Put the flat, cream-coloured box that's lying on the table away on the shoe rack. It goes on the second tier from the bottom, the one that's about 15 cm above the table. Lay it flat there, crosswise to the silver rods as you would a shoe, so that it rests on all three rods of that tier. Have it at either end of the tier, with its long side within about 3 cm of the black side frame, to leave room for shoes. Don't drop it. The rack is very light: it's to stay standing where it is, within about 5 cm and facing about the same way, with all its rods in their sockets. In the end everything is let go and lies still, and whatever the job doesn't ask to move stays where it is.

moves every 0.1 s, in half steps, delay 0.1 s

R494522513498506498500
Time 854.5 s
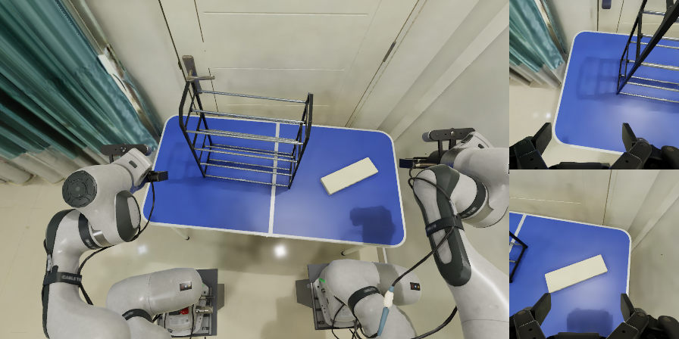C566 R630694343500587549600497506089e586637200 L413698331498588547600501502089e440647183

R488544524495512497500
R482566539493518497500
R481580548491524493500
R483586549489526494500
R489588548489526492500
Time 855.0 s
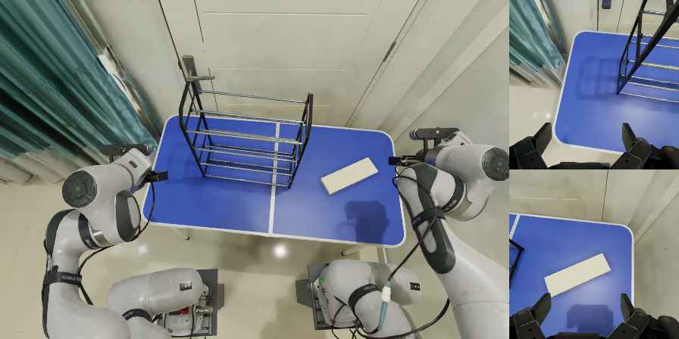C566 R625705348503589545600498497089e585633206 L413698331498588547600501502089e440647183

R493588546489528492500
R495588545489528492500
R495588543489528494500
R495588543489526494500
R492588542489526496500
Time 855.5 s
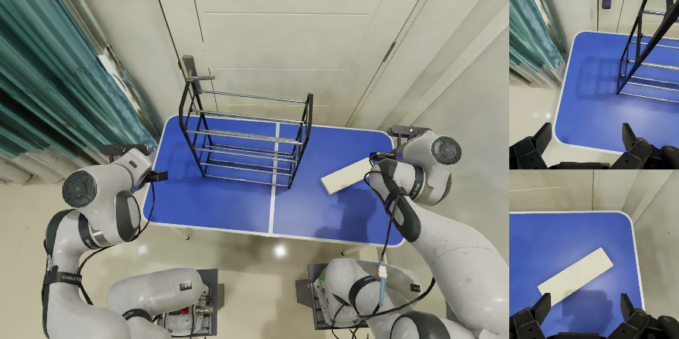C566 R621721356512592537598495482089e582625223 L413698331498588547600501502089e440647183

R490588542491526495500
R490588542491526495500
R488586542491526495500
R486584541493526495500
R482584539495526497500
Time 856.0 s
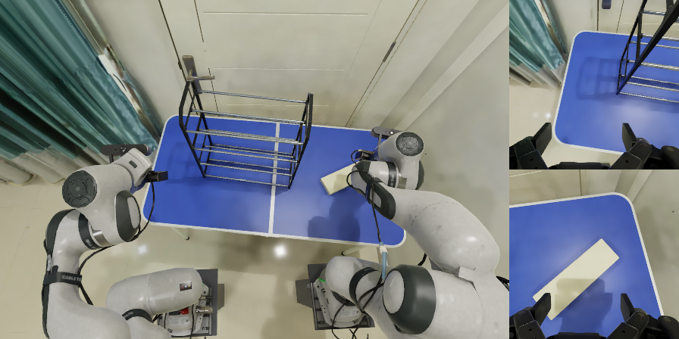C566 R616738360518594528594492467089e582621242 L413698331498588547600501502089e440647183

R480586538497524496500
R477586534497524496500
R472586531499524496500
R472578529499520496500
R468576525501520496500
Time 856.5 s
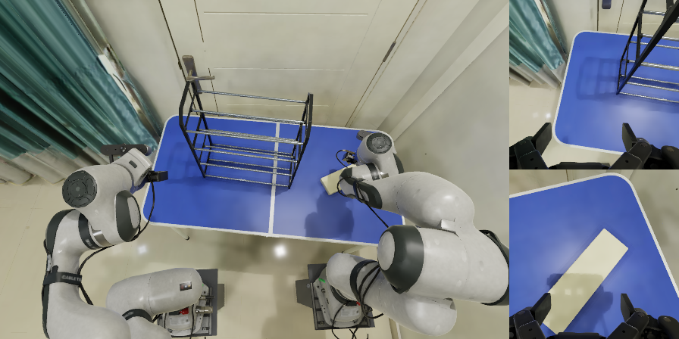C566 R610755363524594522588488455089e583621259 L413698331498588547600501502089e440647183

R463576522503520495500
R469562519506516497500
R462564514506516497500
R461564512507516495500
R467550511505512495500
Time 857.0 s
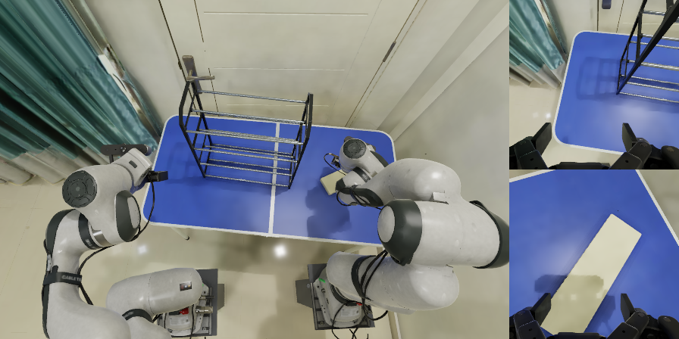C566 R603768364530593520583485446089e586623271 L413698331498588547600501502089e440647183

R467546509505510495500
R469540509505510493500
R473534506505510491500
R477526508505508491500
R481522507505506491500
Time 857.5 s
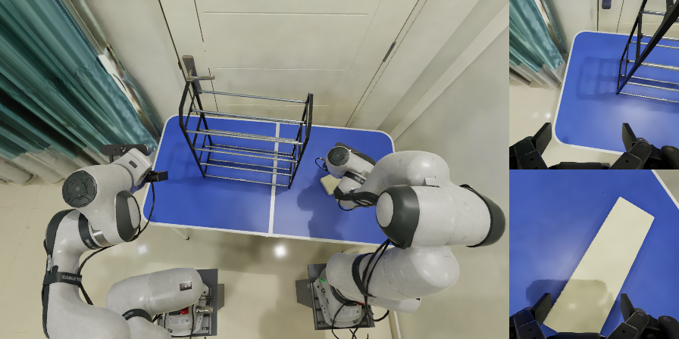C566 R596776362533592520579485441089e588626279 L413698331498588547600501502089e440647183

R487516508505506491500
R489514508503504491500
R489512508503504493500
R489510508503504493500
R491510507503504493500
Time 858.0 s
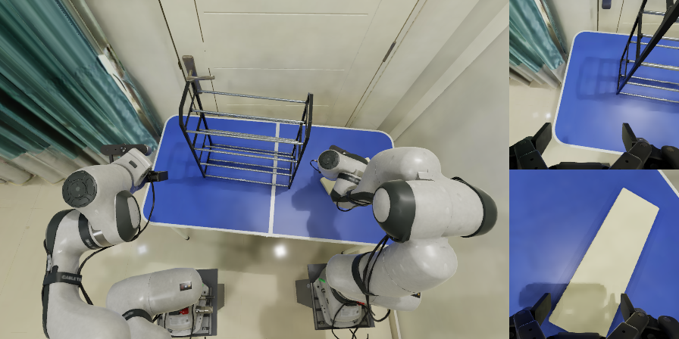C566 R593780362535591520577483439089e587627283 L413698331498588547600501502089e440647183

R491510506503502491500
R493506507503502493500
R497502509503502493500
R502498510503500495500
R504496512503500495500
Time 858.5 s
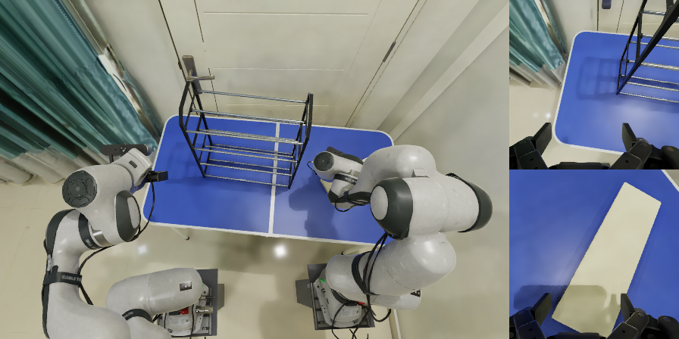C566 R591782361537591520576482438089e587628285 L413698331498588547600501502089e440647183

R504496512
R504496510
R504498510
R504498510
R504498510
R504496510
R504496510
R501498508
R501498506
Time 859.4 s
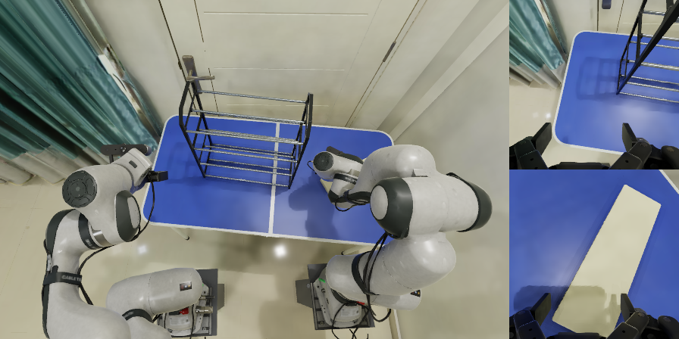C566 R592781362538590520576482438089e587628285 L413698331498588547600501502089e440647183

R501498504
R501498504
R501498506
R501498506
R501498506
R501498504
R501498504
R501498504
R501498504
R501498504
R500514502
R498532498
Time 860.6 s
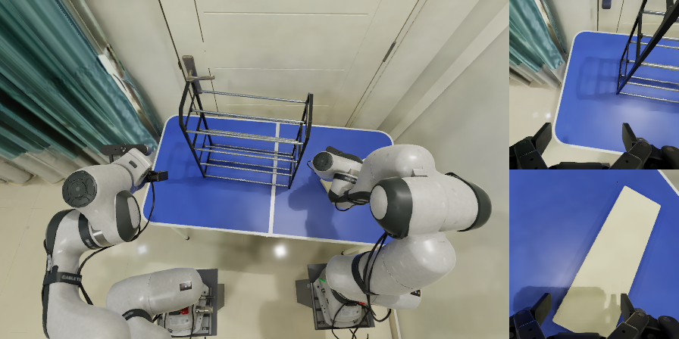C566 R592781362538590521576482438089e587629286 L413698331498588547600501502089e440647183

R497542496
R499546494500504500500
R506534489500506500500
R510522484500508500500
R511510482502510500500
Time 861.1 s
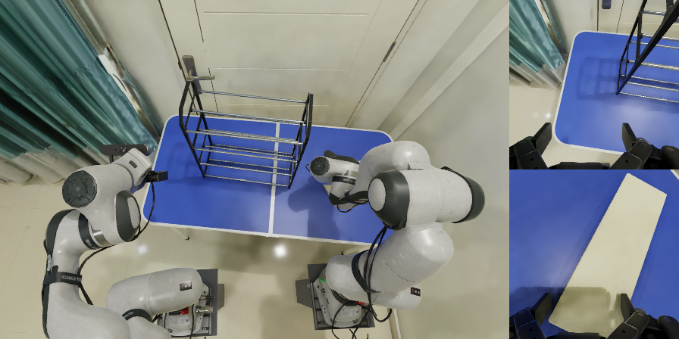C566 R591788360539590520575482436089e588631290 L413698331498588547600501502089e440647183

R511502480504512501500
R508504476511522504500
R507506468513530506500
R504506471511524506500
R501508469509526507500
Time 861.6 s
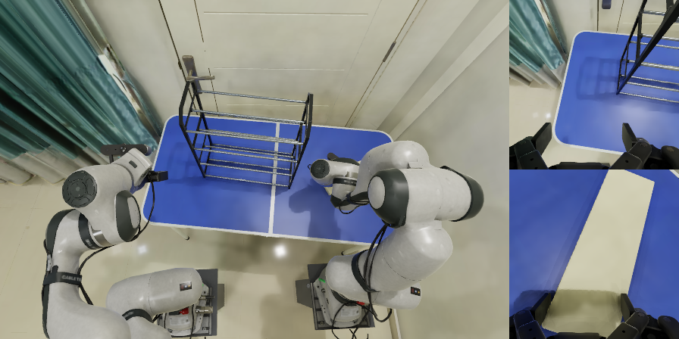C566 R593789359540589521566488426089e588631291 L413698331498588547600501502089e440647183

R499512466511526508500
R499512468509526509500
R497514468512528510500
R495516470512532510500
R496512474509524509500
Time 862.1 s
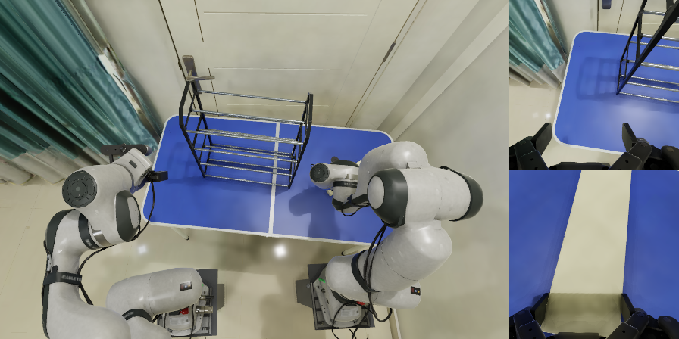C566 R592791356540589521553496415089e588631291 L413698331498588547600501502089e440647183

R497508480505514507500
R498504484503506506500
R500502486
R498502486
R498502486
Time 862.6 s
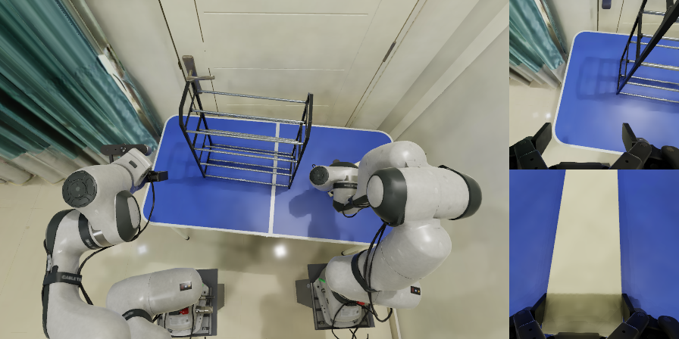C566 R592792355540589522548500412089e588632292 L413698331498588547600501502089e440647183

R498502486
R498502486
R498502486
R498502486
R496500488
R497498492498500502491
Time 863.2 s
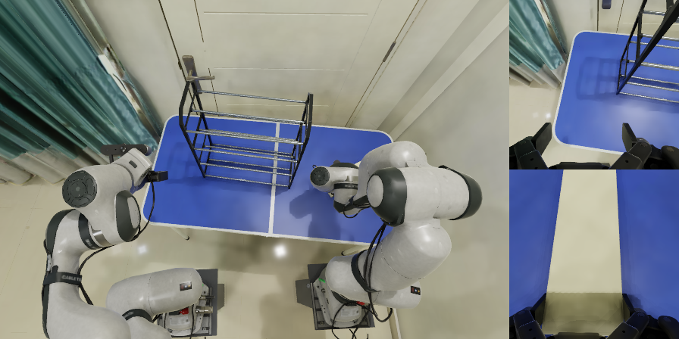C566 R592792354539590521548500412089e588632292 L413698331498588547600501502089e440647183

R497494496500500500491
R498490498500500500460
R500490498500500500460
R500490498500500500460
R500490498500500500460
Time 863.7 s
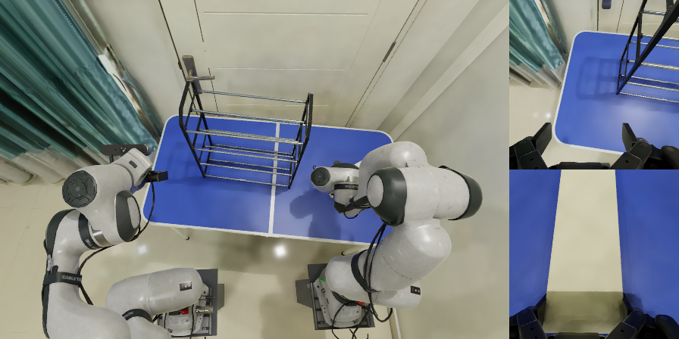C566 R592792353539590521548500412085e588632292 L413698331498588547600501502089e440647183

R500490498
R500490498
R500490498
R500490500
R500490500
R500492500
R500492500
R500494500
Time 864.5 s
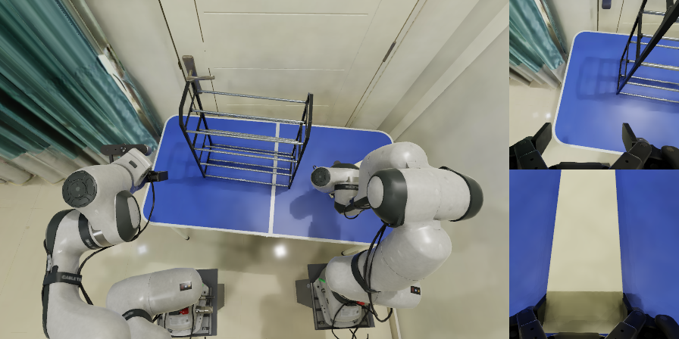C566 R592792353539590521548500412085e588631291 L413698331498588547600501502089e440647183

R502494502
R502496502
R502496502
R502496502
R502496502
R500496502
R500496502
R500496502
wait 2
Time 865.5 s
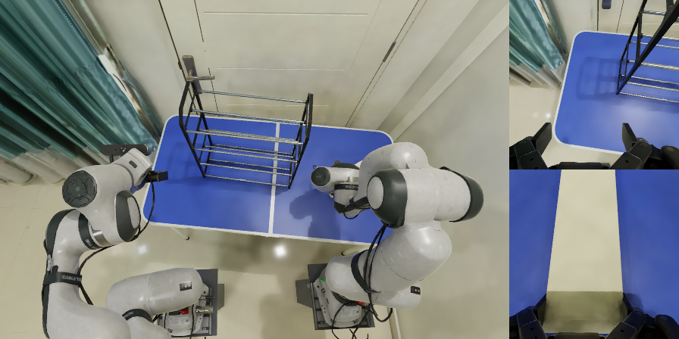C566 R592791353539590521547501412085e587631290 L413698331498588547600501502089e440647183

hold
R498476498498490500490
R493454495498482500490
R472422476500474500490
R453398457504470497490
R440402443505476493490
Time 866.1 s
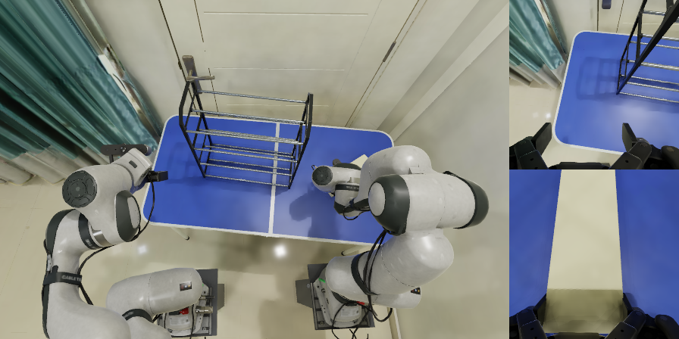C566 R588785352535591523556500417085e585627282 L413698331498588547600501502089e440647183

R433414436507482491490
R433430434507488491490
R460454452507494491490
R465464455504496489490
R461472456504498489490
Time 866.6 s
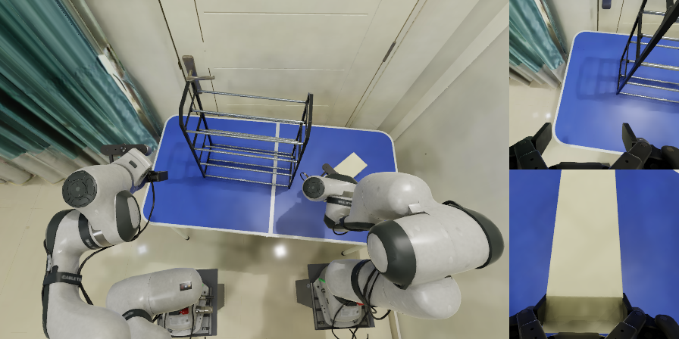C566 R575773342534589529563502422085e578621262 L413698331498588547600501502089e440647183

R447472450504498489490
R462478464504498489490
R460478462504498489490
R455478459502500489490
R444480450502500489490
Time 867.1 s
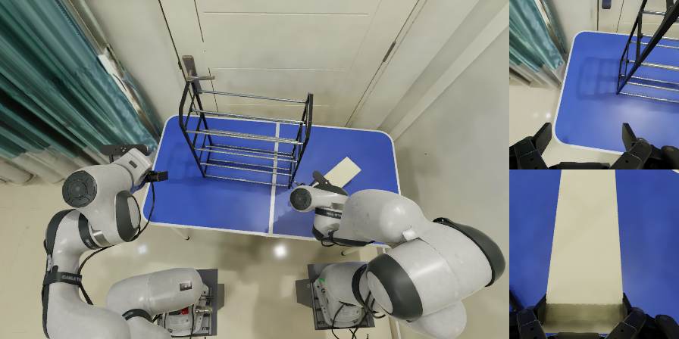C566 R564771333536589530563501423085e576620252 L413698331498588547600501502089e440647183

R458482464503498491490
R458482462505498491490
R455484459503500491490
R443484448503500491490
R456486462503498491490
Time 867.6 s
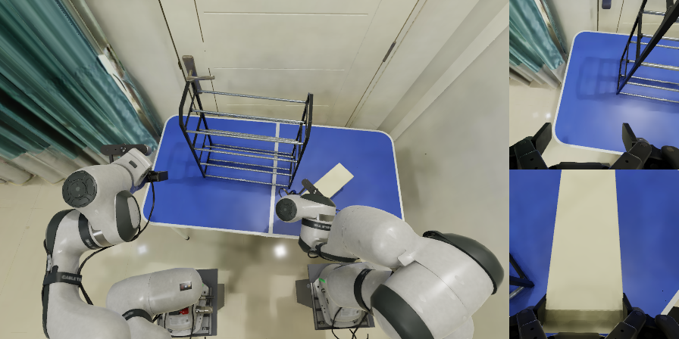C566 R553769324537588530564500423085e575620245 L413698331498588547600501502089e440647183

R453486461503496493490
R451486457503498493490
R441486447503498493490
R453486461503498493490
R449482459503498495490
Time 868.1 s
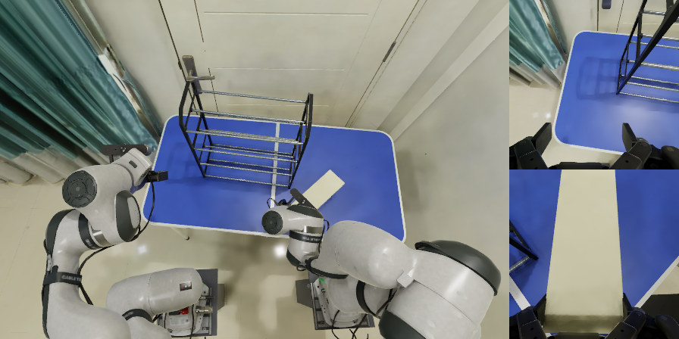C566 R543768314537588531566498425085e575621240 L413698331498588547600501502089e440647183

R444480456503496495490
R435478446503494495490
R447482460503496495490
R447478458503494495490e509500493
R444474454503492495490
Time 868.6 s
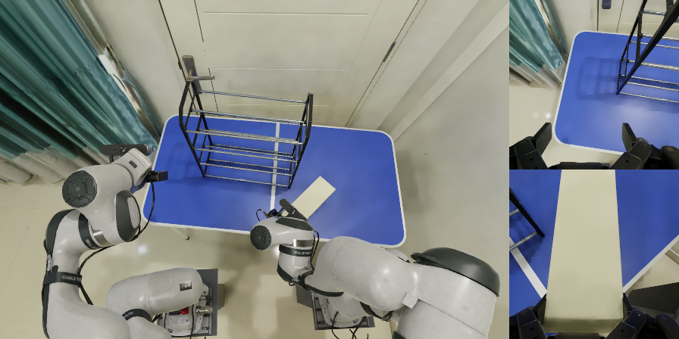C566 R534766305535588532570498428085e577621236 L413698331498588547600501502089e440647183

R434472442502490498490
R449476457502492498490
R448470456504488497490
R448464454504484497490
R438458443502480498490
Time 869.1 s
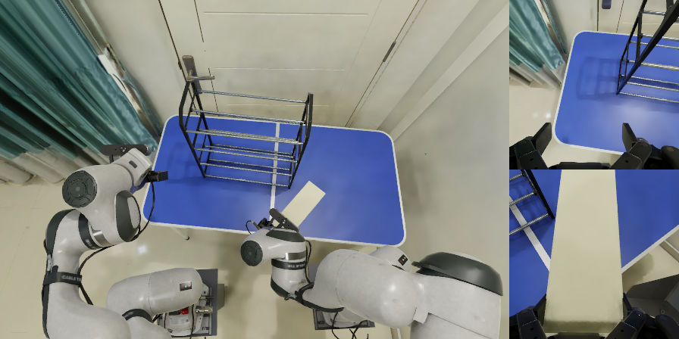C566 R524763296531588535575499434085e581622233 L413698331498588547600501502089e440647183

R453462457501484496490
R445448458503474495490
R434436456502464498490
R423424464502456498490
R419414474504452497490
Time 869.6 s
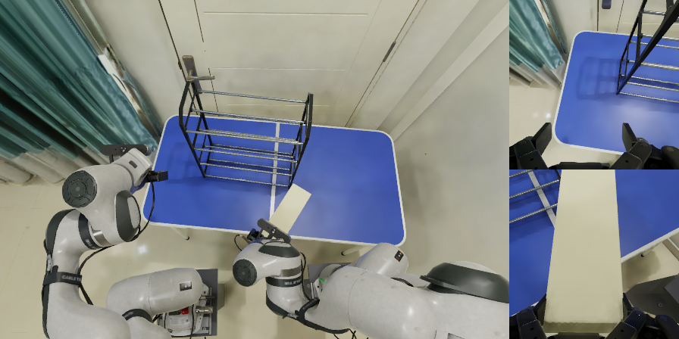C566 R513755287523589540586501449085e587623229 L413698331498588547600501502089e440647183

R428418495504456497490
R437428512501462496490
R462452514501476494490
R480472513501486494490
R491486507501494494490
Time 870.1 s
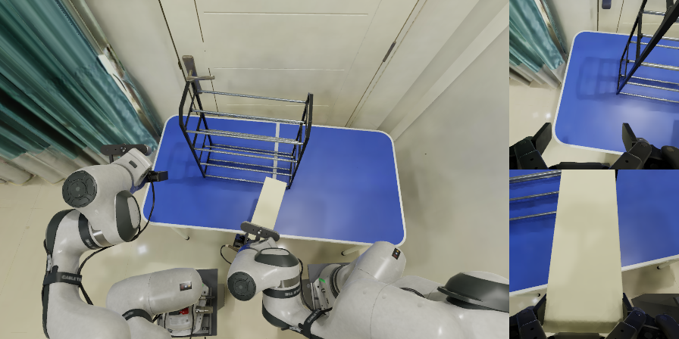C566 R502744287512589544595502470085e593624226 L413698331498588547600501502089e440647183

R495492505503496493490
R494492503503498493490
R494492503503498493490
R494492503503498493490
R495492505503498493490
R495492505503500493490
R495492505503500493490
R495492505503500493490
R495492505503500493490
R495492505503500493490
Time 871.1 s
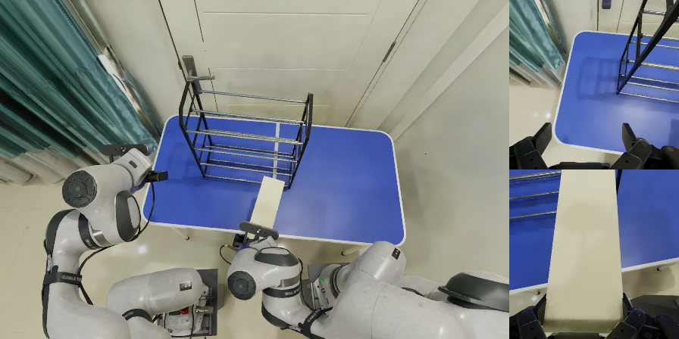C566 R503744287512589544596502471085e593624226 L413698331498588547600501502089e440647183

R495494505
R494498503
R494502501
R496504501
R498504500
